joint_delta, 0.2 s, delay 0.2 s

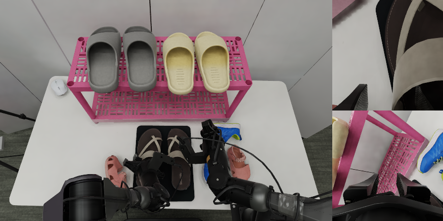R joints 65 75 -31 -81 57 6, 272 -157 226, 89 -4 -45, -43 -42 -80, 35. L joints -79 117 -48 59 58 -102, 211 84 59, 69 30 -66, -18 -81 -55, 41. Camera 2 -3 866, 46 -1 -89, 0 -100 1

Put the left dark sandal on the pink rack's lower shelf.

R500500500500500500501 L510505505510484492499
